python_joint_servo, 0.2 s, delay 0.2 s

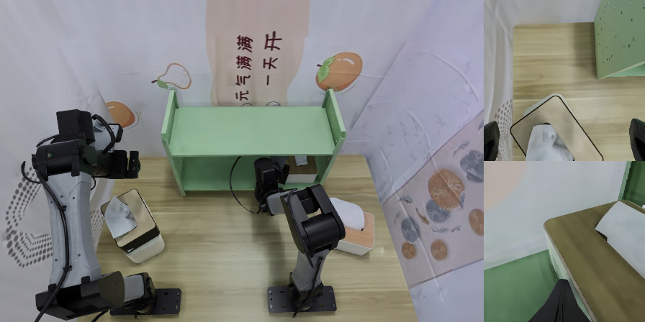R joints 19 102 40 40 39 16, 444 -193 123, 88 -37 -29, -40 -92 -3, 0. L joints 12 77 99 -82 7 11, 281 271 327, 51 -1 -86, -1 -100 0, 98. Camera -135 -37 951, 57 -2 -82, -2 -100 1
right.servo_j([0.326, 1.785, 0.696, 0.706, 0.686, 0.287])
right.gripper.move(0.000)
left.servo_j([0.214, 1.339, 1.726, -1.440, 0.115, 0.197])
left.gripper.move(0.098)

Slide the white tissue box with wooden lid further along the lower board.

right.servo_j([0.264, 1.771, 0.642, 0.722, 0.651, 0.254])
